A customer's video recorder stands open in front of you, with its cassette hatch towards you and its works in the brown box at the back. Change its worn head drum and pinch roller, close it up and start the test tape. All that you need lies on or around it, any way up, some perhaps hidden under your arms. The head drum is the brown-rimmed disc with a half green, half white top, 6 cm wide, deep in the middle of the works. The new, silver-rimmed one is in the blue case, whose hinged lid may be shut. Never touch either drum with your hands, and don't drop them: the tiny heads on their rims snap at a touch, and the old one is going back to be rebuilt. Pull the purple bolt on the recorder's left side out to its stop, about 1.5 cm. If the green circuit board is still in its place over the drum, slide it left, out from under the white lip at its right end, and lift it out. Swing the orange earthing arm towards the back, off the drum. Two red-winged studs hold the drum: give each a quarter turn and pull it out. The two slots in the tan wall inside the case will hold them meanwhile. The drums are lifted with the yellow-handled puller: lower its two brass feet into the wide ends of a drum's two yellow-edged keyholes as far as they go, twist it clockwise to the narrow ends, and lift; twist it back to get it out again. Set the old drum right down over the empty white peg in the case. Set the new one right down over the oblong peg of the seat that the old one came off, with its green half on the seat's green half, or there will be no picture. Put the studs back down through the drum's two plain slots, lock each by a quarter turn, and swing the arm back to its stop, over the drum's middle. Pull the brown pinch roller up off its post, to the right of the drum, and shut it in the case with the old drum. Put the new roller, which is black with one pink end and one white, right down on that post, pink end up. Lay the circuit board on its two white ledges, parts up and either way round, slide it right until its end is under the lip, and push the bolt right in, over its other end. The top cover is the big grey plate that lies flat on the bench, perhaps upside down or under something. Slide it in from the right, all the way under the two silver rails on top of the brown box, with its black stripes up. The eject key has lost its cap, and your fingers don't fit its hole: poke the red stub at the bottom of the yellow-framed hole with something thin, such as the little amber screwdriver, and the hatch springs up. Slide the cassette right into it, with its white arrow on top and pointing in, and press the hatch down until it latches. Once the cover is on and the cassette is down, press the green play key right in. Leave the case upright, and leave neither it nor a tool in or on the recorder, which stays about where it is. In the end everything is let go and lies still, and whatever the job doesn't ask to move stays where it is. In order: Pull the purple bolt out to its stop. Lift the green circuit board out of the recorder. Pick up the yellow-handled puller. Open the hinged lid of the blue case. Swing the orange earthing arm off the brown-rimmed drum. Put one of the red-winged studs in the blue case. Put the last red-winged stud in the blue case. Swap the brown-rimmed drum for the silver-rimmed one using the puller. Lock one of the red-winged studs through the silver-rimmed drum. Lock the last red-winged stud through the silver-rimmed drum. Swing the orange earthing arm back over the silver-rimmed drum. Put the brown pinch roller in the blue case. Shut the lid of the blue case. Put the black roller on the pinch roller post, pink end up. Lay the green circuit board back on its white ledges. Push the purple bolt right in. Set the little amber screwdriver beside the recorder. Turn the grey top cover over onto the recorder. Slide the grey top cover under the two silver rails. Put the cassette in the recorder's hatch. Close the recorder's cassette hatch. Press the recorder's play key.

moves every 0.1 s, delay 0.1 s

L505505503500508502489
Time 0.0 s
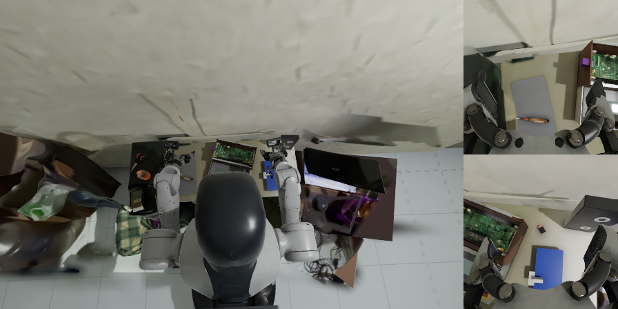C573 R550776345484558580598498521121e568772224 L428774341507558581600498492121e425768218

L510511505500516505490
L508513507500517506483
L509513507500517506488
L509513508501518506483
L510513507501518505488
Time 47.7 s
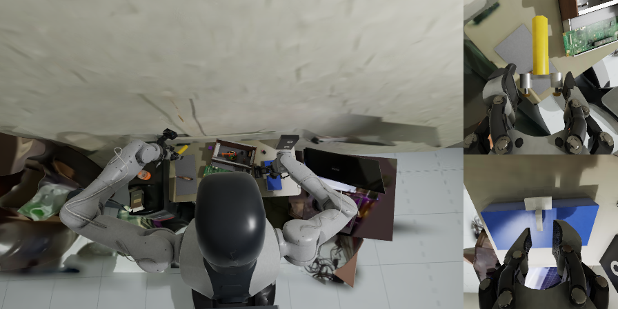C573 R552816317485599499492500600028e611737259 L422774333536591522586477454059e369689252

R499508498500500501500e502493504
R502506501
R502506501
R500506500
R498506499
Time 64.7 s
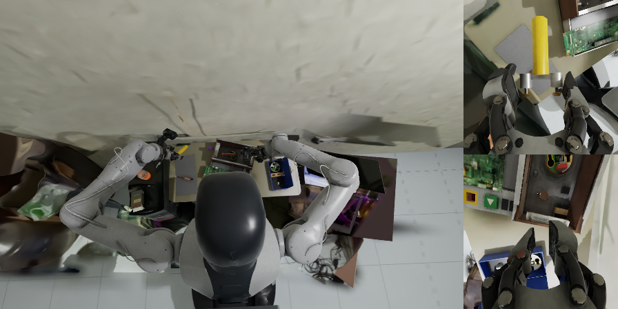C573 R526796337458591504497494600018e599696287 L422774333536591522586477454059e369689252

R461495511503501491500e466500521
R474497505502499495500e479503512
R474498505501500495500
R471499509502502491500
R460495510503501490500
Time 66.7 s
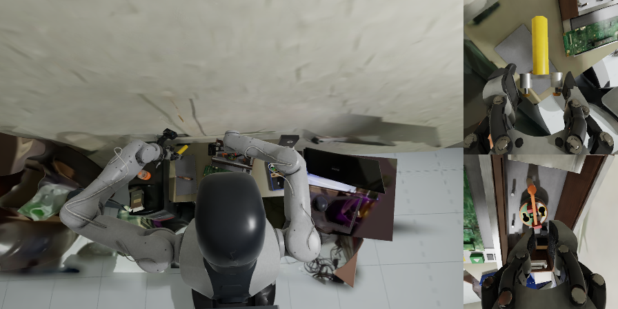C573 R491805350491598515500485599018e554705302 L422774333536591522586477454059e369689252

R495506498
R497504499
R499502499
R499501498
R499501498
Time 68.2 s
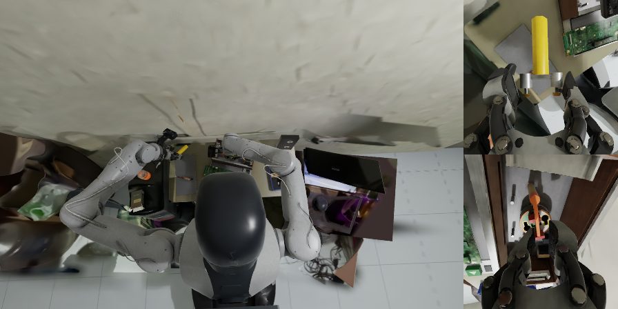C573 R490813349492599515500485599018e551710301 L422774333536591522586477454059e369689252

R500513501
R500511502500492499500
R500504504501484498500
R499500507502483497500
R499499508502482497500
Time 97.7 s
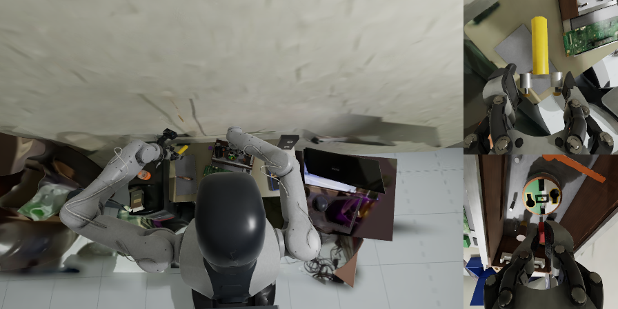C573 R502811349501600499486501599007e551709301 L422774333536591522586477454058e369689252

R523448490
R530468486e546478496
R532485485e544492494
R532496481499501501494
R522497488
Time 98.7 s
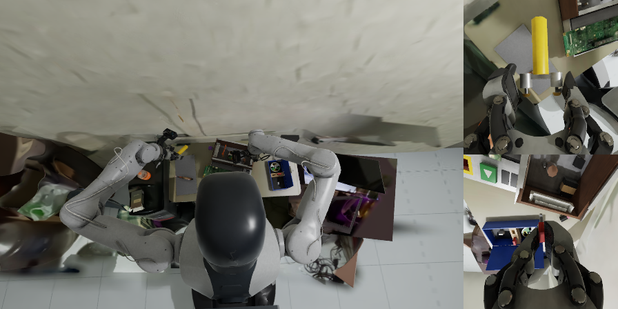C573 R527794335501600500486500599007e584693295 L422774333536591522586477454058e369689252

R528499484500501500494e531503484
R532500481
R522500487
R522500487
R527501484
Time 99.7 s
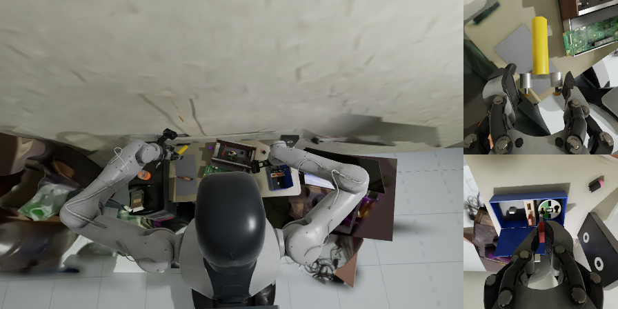C573 R552796322501600501487499599007e606695280 L422774333536591522586477454058e369689252

R514518487
R507517492
R504518495
R505519495
R504516496
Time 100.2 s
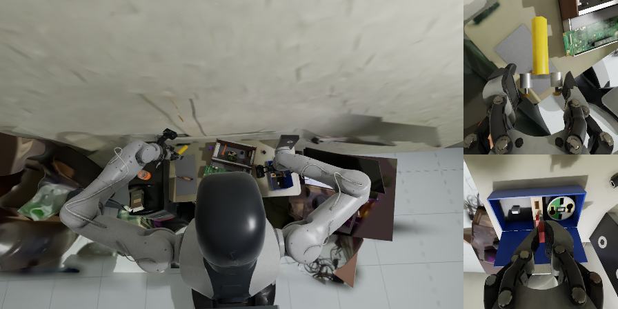C573 R558806318500600501487500599007e610700277 L422774333536591522586477454058e369689252

R503513496
R501510497
R501508498
R501507498
R501507498
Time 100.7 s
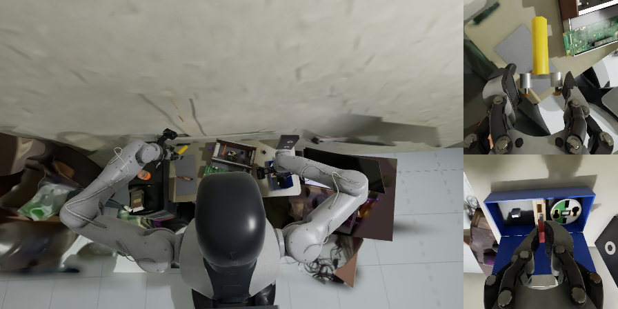C573 R559811317501600500488500599007e610703277 L422774333536591522586477454058e369689252

R501508498
R501507498
R500504498
R499502499
hold
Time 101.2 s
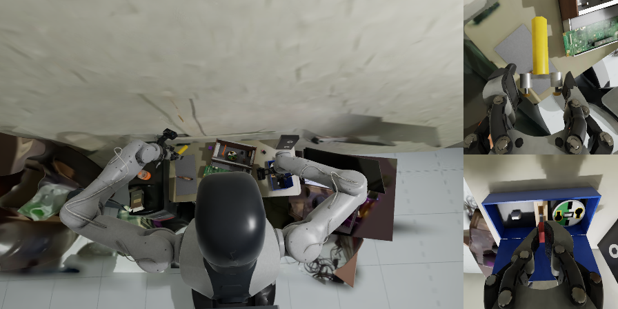C573 R560813317501600500488500599007e610704277 L422774333536591522586477454058e369689252

hold
R499508500500500501507
R499514500
R500511499
R499509499
R499509500
R500507499
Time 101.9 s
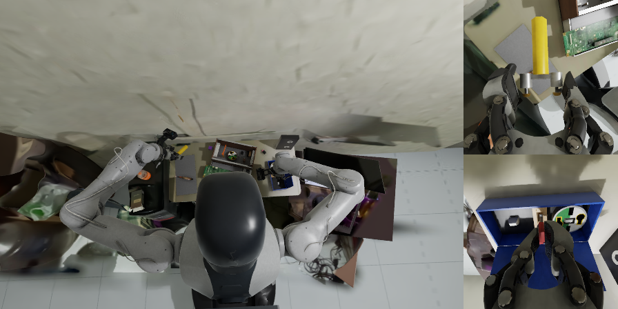C573 R560818317500600500488500599007e608706278 L422774333536591522586477454058e369689252

R500506499
R499507499
R499508499
R500507499
R500507499
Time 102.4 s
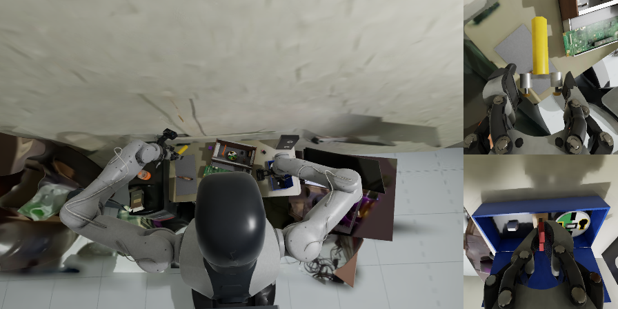C573 R560821317500600500488500599007e607707279 L422774333536591522586477454058e369689252

R500507499
R500504499500500500514
R499501499500500500511
R499501499500500500507
hold
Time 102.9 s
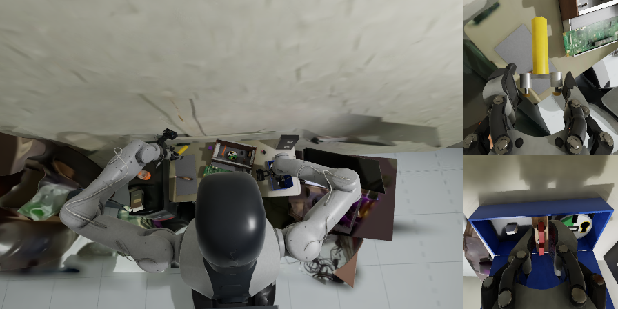C573 R560823317500600501488499599017e607708280 L422774333536591522586477454058e368689251

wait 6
L511502496506503495490
L522504492511506491490
L527506486511507489490
L527506487511507489490
L526507487511506489490
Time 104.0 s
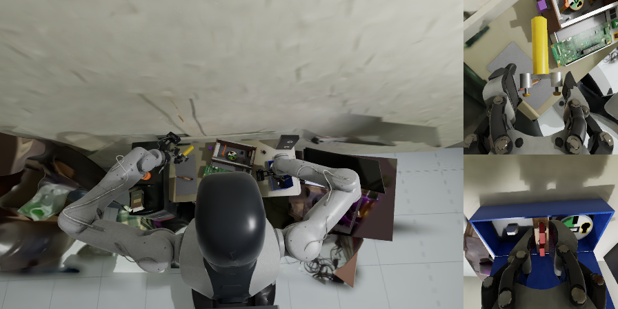C573 R560823317500600500488500599017e607708280 L431775331549581532578475443058e366692246

L526507486511506489490
R500485500 L525507486510506489490
R500470500 L524506487510506490490
R500472503 L516506490506504493490
R490475504500499504500 L514505491505504494490
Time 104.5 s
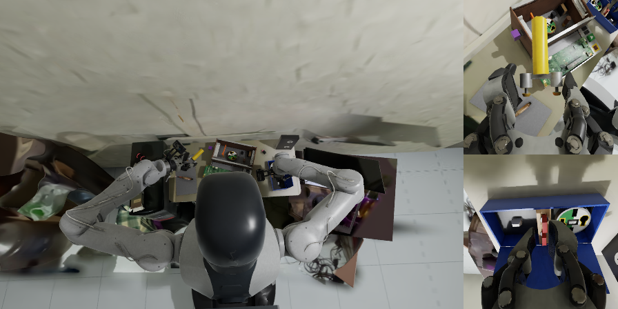C573 R560817316500600500488500599017e609705278 L444776326567562541567475430058e365696243

R480474501499499507500 L516504493507504493490
R475471502499499509500 L517506491507505493490
R474472501499498509508 L517506490507505493490
R473473502499498509508e504498496 L517505491507504493490e502512505
R472474501499498509505e503499497 L517506491507504493490e502513506
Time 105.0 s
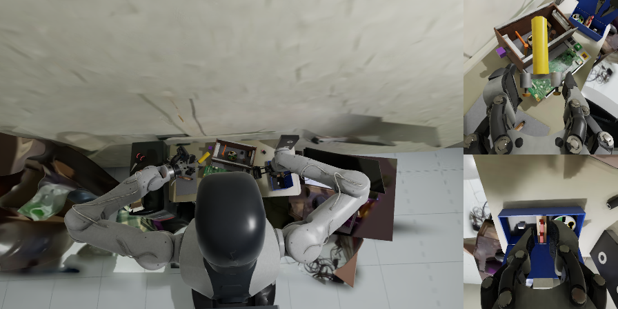C573 R549804316488599497485501599022e610701276 L453777323577546543557477421058e366699245

R483485501500499506500 L510504495504503496490
R483484500499499506505 L510504495504503496490
R477478500498498508505 L515502496507504494490
R472474502499498509500 L518505492507504493490
R482483501500499506500 L510505494504502496490
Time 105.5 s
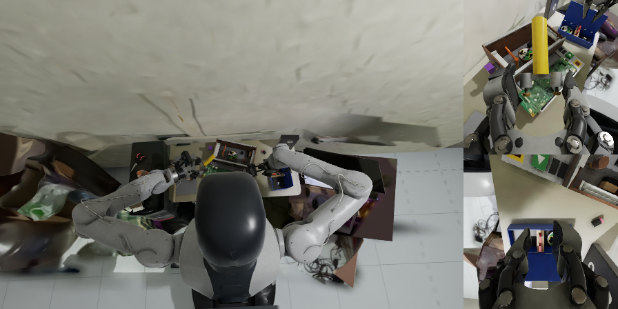C573 R537794315475597493482502598029e611700276 L460778320585532543550481415058e367703249

R482483500500498506500 L510505493504503496490
R476479499499498508500 L514503494507504494490
R471474501499498509500 L518505492507505493490
R482483501500498506500 L511505495504503496490
R482483501500498506508 L511504495504503496490
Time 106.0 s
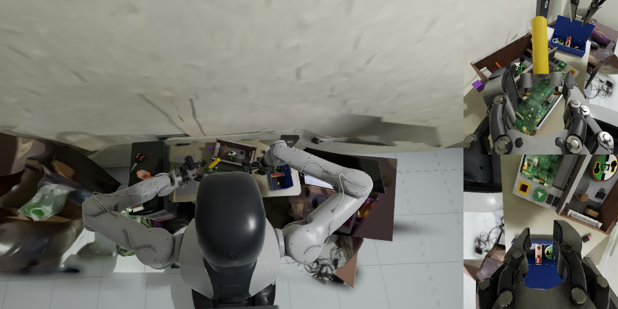C573 R526785315463592491479501598029e609698277 L467779317590519540543486411058e371709255

R476479499498498508508 L514502495507503493490
R471474500499498509505 L518504492507504492490
R483483502500498505500 L511504494504503496490
R483483501500498505505 L511503495505503496490e507515504
R476478500499498508505 L514502496508504494490e510519506
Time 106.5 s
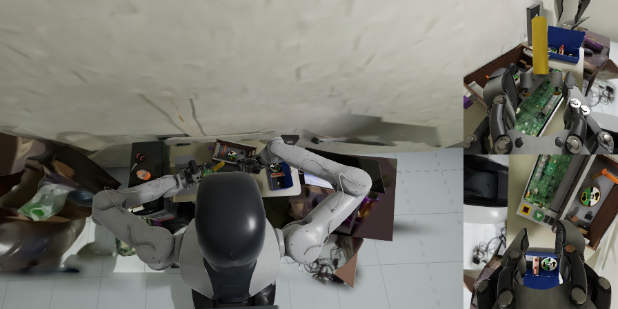C573 R516776314453587488476501597037e608697279 L473780314593506536536492407058e375715260

R473475501499498509500 L517504493507504493490
R483484502499499506500 L511503496504502495490
R486487501500499504505 L509503496503502497490
R486486500499499504505 L509501497504502497490
R486486501499499505500 L509501497504502496490
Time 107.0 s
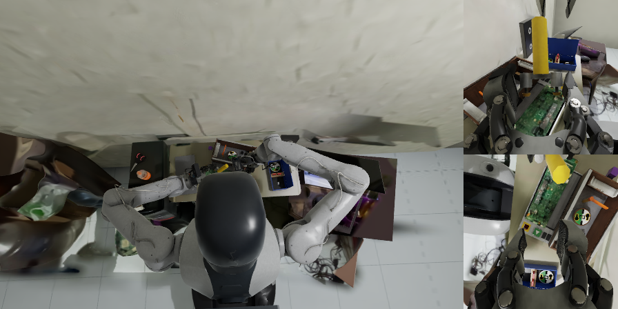C573 R506768314444581484473500596044e605696281 L479781312595494531531498405058e379722263

R489489502500499504500 L507502497503502497490
R491492501500499503500 L505502498502502498490
R493493500 L504500499502501498490
R494494500500500502500 L504500499502501498490
R494494501500500502500 L504501498
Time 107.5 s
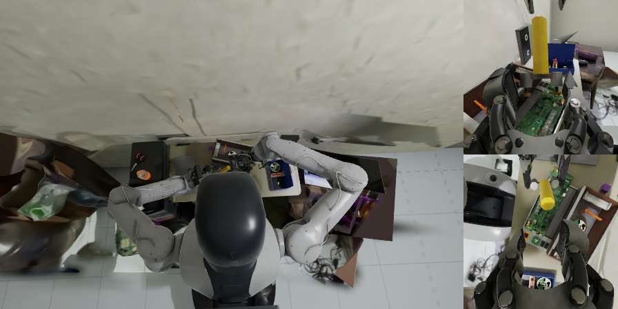C573 R501763314440578483472499596045e604695283 L482781311595489528528502404058e382725265

R494494500500499502500 L504501499502501499490
R494494500500499502500 L504500499502501498490
R496495501 L503500499
R498497501
R499498501
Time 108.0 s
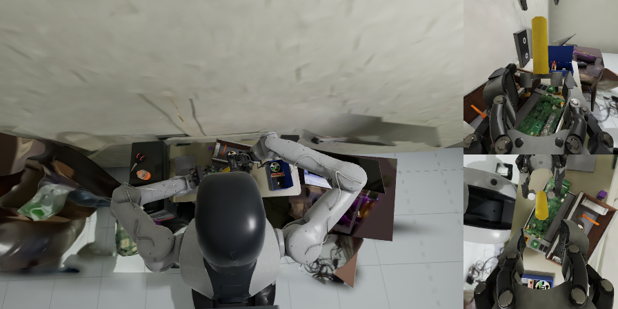C573 R499761314438577483471499596045e603695284 L483781310595486526527503404058e384727266

R499498501
R500498501
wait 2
R493506499
R488513497500500499500
R490513495
R492511496500499498500
R493511497
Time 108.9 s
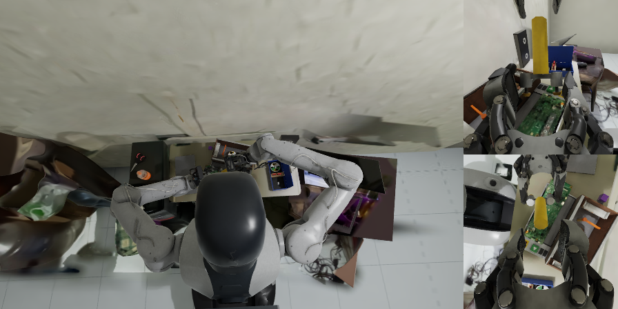C573 R495764313439577483471499596045e600696286 L484781310595486526527503404058e384727266

R493511497501500498500
R495509498
R496506497
R497507497
R496507498
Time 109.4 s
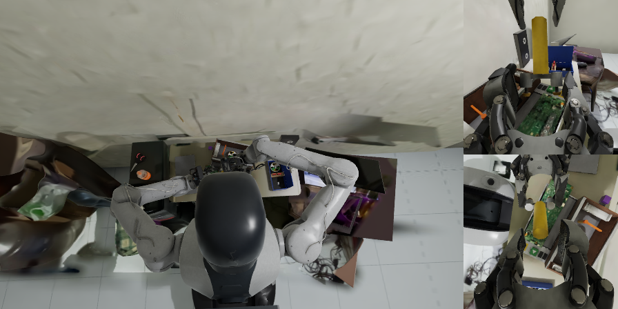C573 R492768312440578484471498596045e598697288 L484781310595486526527503404058e384727266

R496507498
R497506499
R499504499500500499460
R500503499500500499460
R500502499500500500467
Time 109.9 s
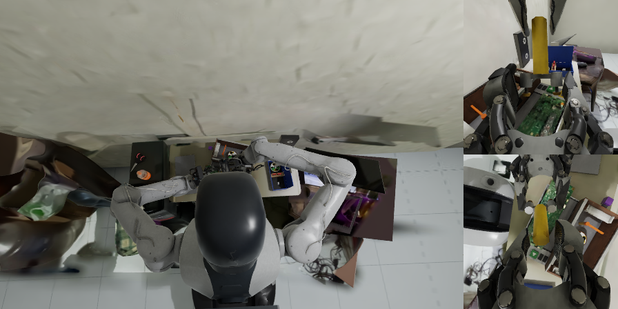C573 R491770312440579483471498596027e597698289 L484781310595486526527503404058e384727266

R500501500500500500479
R500501500500500500479
R500501500500500500479
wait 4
L500500500500500500520
L500500500500500500520
L500500500500500500517
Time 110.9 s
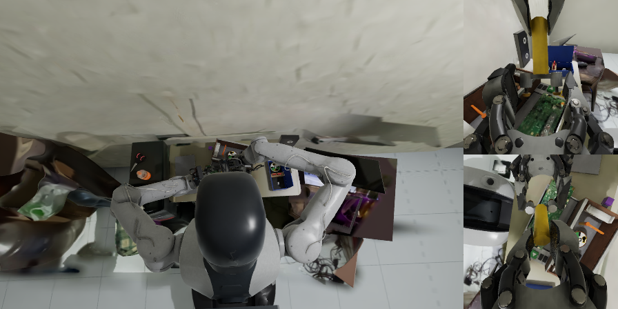C573 R491770312440579483471498596021e596698289 L483781310595486526527503404067e384727266

hold
hold
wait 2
L488502497
L478503494
L474506494
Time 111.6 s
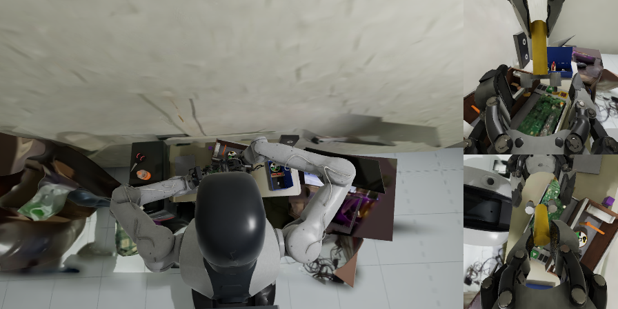C573 R491770312441579483471498596021e596698289 L481781309595485526527503404077e383727265

L484505496
L488505497
L487504496
L486505497
L488504497
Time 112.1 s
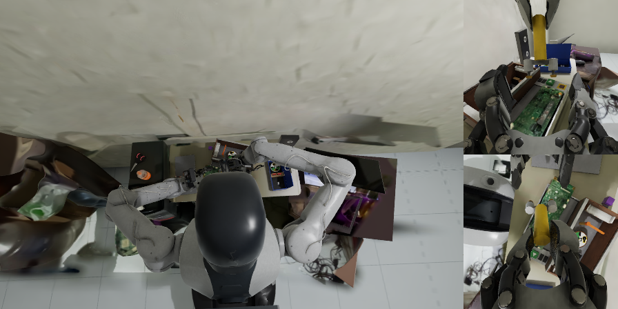C573 R491770312441579483471498596021e596698289 L474782307595485526527503404077e380725262

L490504498
L491504498
L489506498e496502492
L486507498e495502490
L485509499
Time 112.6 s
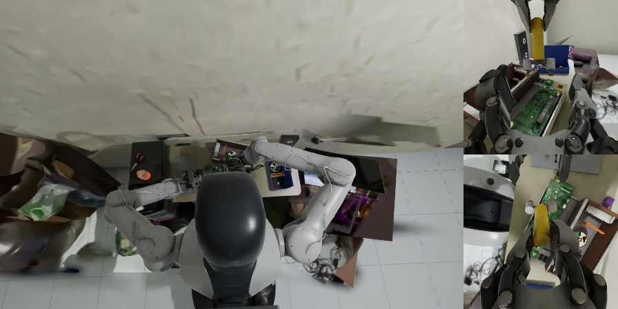C573 R491770312440579483471498596021e596698289 L473781306595483525525503403077e380725261

L500500500500500500500
L500500500
L499504502
L500503502
hold
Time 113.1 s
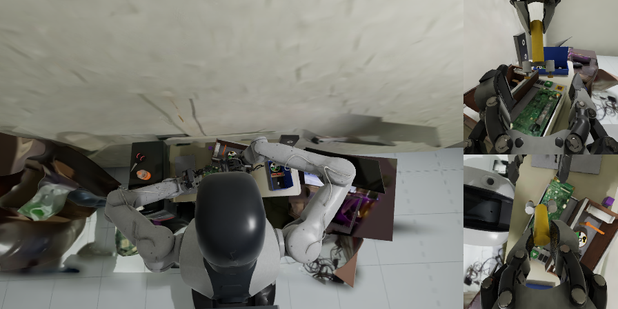C573 R491770312440579483471498596021e596698289 L473780306595482524525503403077e380725262

hold
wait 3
L502486502
L504471504500499501500
L504462506
L502474505
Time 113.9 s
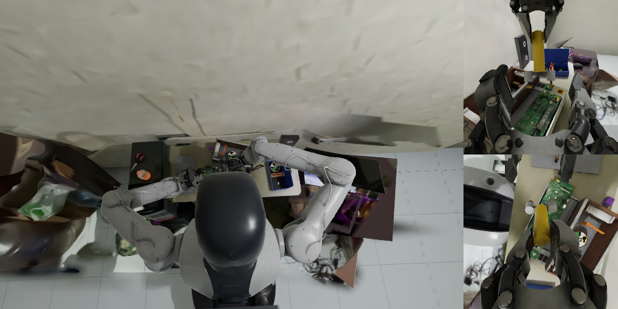C573 R491770312440579483471498596021e596698289 L474774307595484525526503403077e377721260

L495481514496498504500
L488482523490495509500
L489483518495496505500
R502505514502499495490 L494491513497497504500
R503509529503498491490 L495501513493496506500
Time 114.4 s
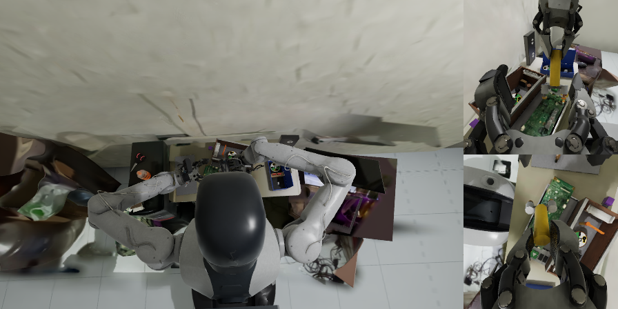C573 R491771313442579484471498596021e595698289 L471766314595495531531496405077e372712256

R503511535504497489490 L493500515492496507500e494493490
R501507522503498493490 L496499509496498504500e496497492
R501507521503498493490 L495498510496497504500
R504510529504498490490 L493503511493496507500
R503511536505498489490 L492499515493496507500
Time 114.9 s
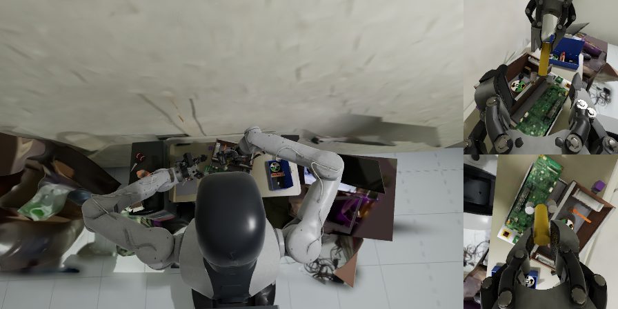C573 R492775326455588486467497594021e585696295 L469768320593510537538488408077e370709253

R501507522503498493490 L496497510496497504500
R502510521503498492490 L494498509496497505500
R504515527503497489490 L491501510493496507500
R503516531504497488490 L490499512493496507500
R502524524504497488490 L489499512492496507500
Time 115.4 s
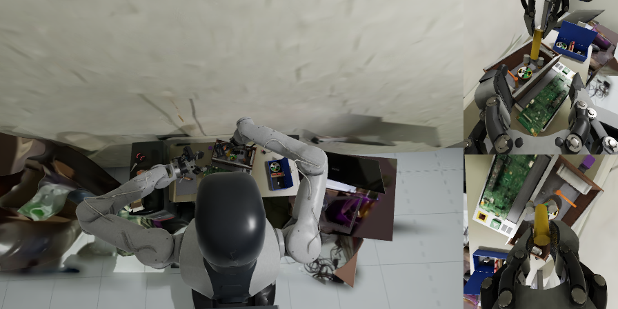C573 R494780341471595491462497593021e572696300 L465770326588526541546482413077e368705251

R502532517504497487490 L487499512492495508500
R502531510503497488490 L488498510494495507500
R501531505503497489490 L489497508494496507500
R502535502503497489490 L487498507493496507500
R502540499503496488490 L487497509493496507500
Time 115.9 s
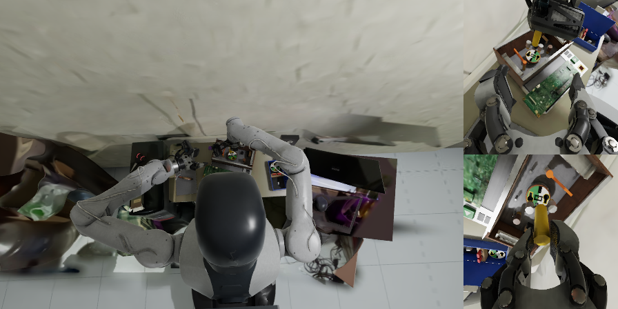C573 R495793349491600498457498590021e556702302 L458772330579544542556476420077e367701250

R501526498502497492490 L492498506496497505500
R500510497 L488497506494496506500
R502502501 L480499506489494510500
R502501501e495492500 L476495508489494511500
R502501500e494491500 L476493506490494511500
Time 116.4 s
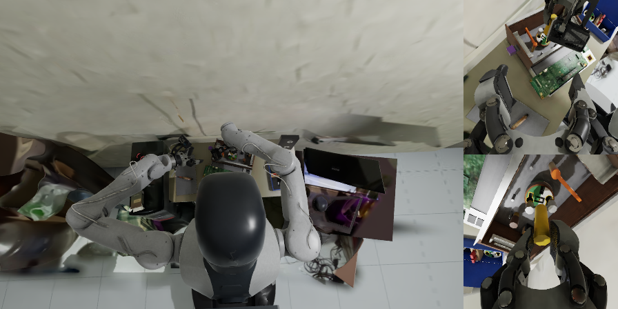C573 R495802349500600500455500589021e550706301 L450773332568563539566473430077e367698249

R503500502 L473493505489493512500
L473491503489493512500
L473490502490493511500e500498499
L476490501491494510500e500500500
L483494501494496506500
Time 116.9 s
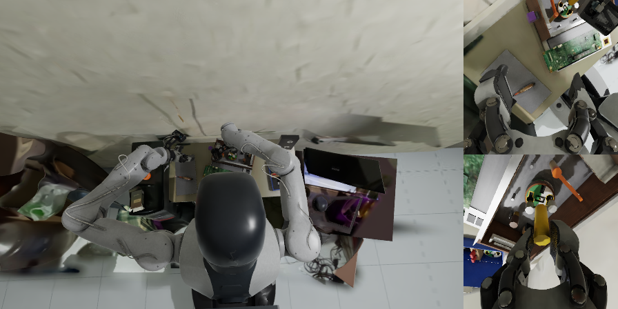C573 R495802349501600500454500589021e548705301 L436770332547583530579475444077e367695249

Re494491500 L487499502496497504500
Re494490499 L487502502496498504500
R502499502 L488502502497498503500
L490502502498498502500
L492503501498498502500
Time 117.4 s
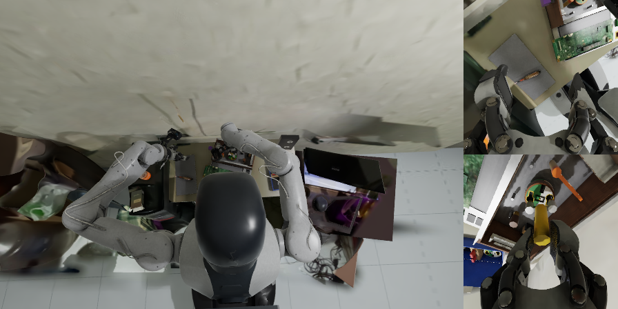C573 R495802349501600500454500589021e547702301 L429771333539589525584477450077e367695250

L493503501498499502500
L493502501498499502500
Re494493499 L493502501
Re494492499 L493502501499499502500
R501499501 L495501501
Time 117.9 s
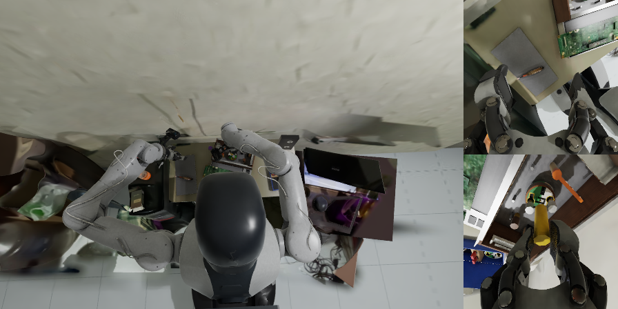C573 R495802349500600500455500589021e546701301 L426772333536591522585478453077e368694251

L498500502
hold
hold
hold
hold
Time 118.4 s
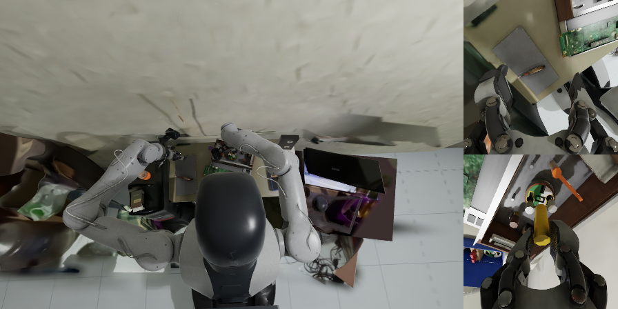C573 R495802349501600500455500589021e545701301 L426772333535591522586478453077e368694251

hold
hold
hold
R501504500
R501506500
R502508499
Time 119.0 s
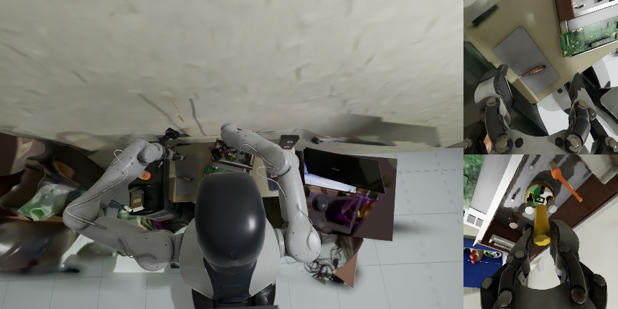C573 R495802349500600500454500589021e545701301 L425772333535591522586479453077e368694251

R501508499500500501490
R501506500
R502506500
R502507500e494500499
R502505500e494499499
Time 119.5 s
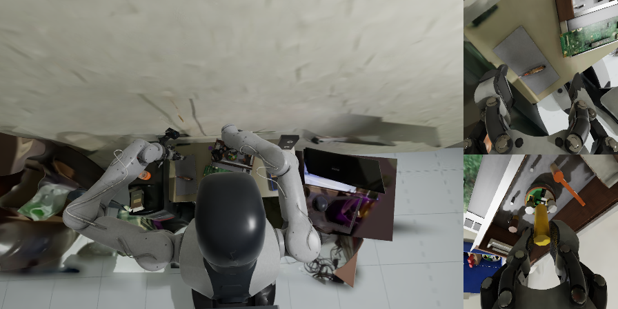C573 R495806348499600500454500589021e545702301 L425772333535591522586479453077e368694251

hold
hold
hold
R500502501
R500504500
R501506499
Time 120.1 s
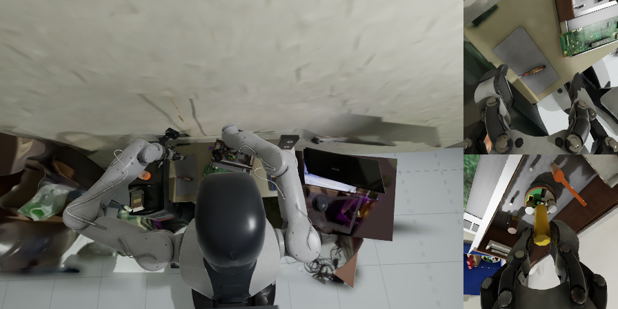C573 R496807349499600500455500589021e544702301 L425772333535591522586479453077e368694251

R501506499
R500504500
R500502500
R501502499
R501502499
